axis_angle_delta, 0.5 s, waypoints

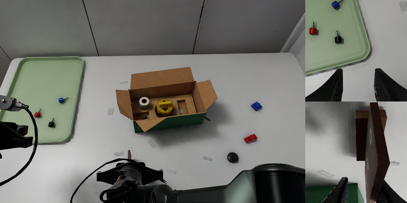R 171 52 68, 51 1 -86, 0 100 1, 26. L 233 317 211, 56 -14 -82, -24 -97 0, 28. Camera -1 -2 698, 53 -1 -85, -2 -100 0

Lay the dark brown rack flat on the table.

right position: -0.7 -0.1 1.3; rotation: -0.91 -0.09 -0.40 0.3; gripper: 3.4
left position: 2.1 1.5 -2.4; rotation: -0.48 0.11 0.87 29.2; gripper: 2.8
